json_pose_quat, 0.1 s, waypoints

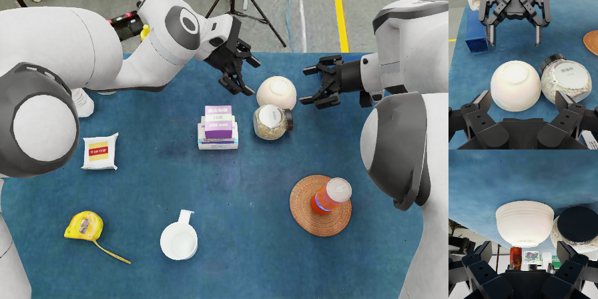R 632 -210 79, 15 80 -59, -98 18 -1, 85. L 639 -72 97, -14 -75 -65, -98 18 1, 85. Camera 134 -4 831, 38 1 -93, 3 -100 0
{"right": {"position": [0.632, -0.210, 0.079], "rotation": [0.350, -0.573, 0.682, 0.290], "gripper": 0.085}, "left": {"position": [0.639, -0.072, 0.097], "rotation": [0.326, 0.584, -0.694, 0.265], "gripper": 0.085}}

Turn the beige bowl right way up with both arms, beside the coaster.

{"right": {"position": [0.630, -0.212, 0.079], "rotation": [0.352, -0.573, 0.679, 0.293]}, "left": {"position": [0.649, -0.079, 0.080], "rotation": [0.341, 0.578, -0.683, 0.288]}}
